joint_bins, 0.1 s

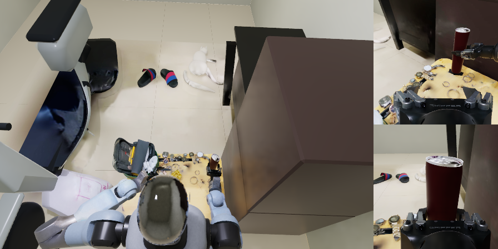R joints -76 72 19 98 20 -7 16, 511 -250 465, 93 -4 -37, -5 -100 0, 53. L joints 61 -34 6 -126 -40 28 0, 378 40 575, 53 -63 -56, -76 -64 0, 87. Camera -126 -49 1849, 56 -1 -83, 3 -100 3

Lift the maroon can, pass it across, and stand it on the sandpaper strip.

129 128 128 125 128 130 127 106 128 128 128 128 128 128 128 216
